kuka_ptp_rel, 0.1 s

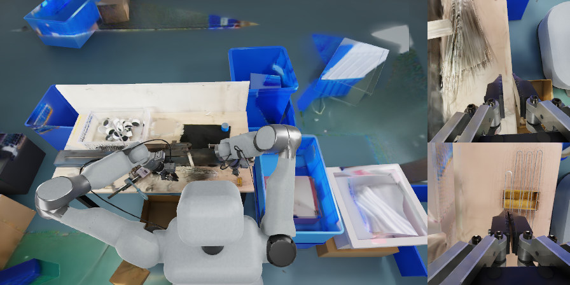R joints -118 -86 57 98 -99 36 30, 444 -124 52, 1 -17 -99, -100 -5 0, 5. L joints -67 -26 115 -108 -51 15 52, 390 202 123, 0 -44 -90, -100 0 0, 12. Camera -157 -23 1263, 56 2 -83, 0 -100 -3

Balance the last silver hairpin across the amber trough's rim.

R: PTP_REL {A1 -0.30, A2 0.35, A3 -0.46, A4 0.29, A5 -0.14, A6 -0.04, A7 -0.50}
R: GRIP(4.3)
L: GRIP(11.1)
